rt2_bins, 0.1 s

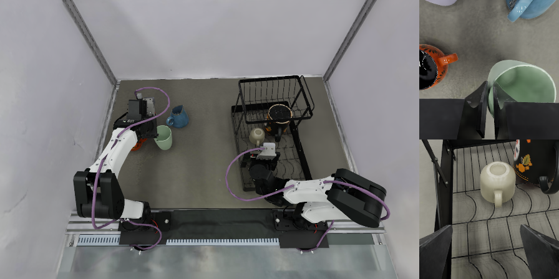R 255 -147 87, 98 -2 -22, -4 -100 -7, 85. L 342 279 126, 58 -5 -81, -2 -100 5, 5. Camera -154 20 962, 48 3 -88, 0 -100 -3

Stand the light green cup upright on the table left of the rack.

0 128 128 128 128 128 128 0 128 128 128 128 128 128 255
